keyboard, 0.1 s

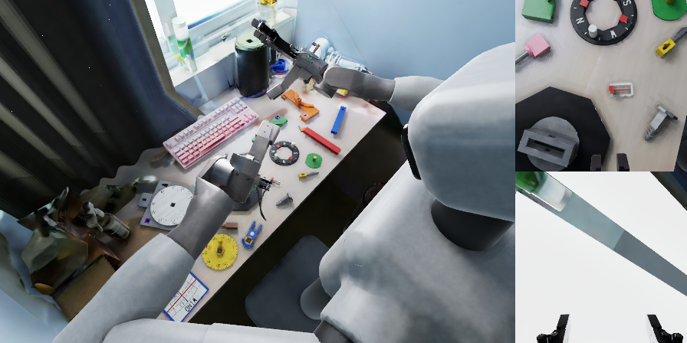R 0 430 739, -83 -31 46, -7 -76 -64, 70. L 9 671 375, 20 87 45, 90 1 -43, 14. Camera 798, 0 85 52, 100 0 0

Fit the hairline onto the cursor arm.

R> d1 f2 s11 i6 q2 l3
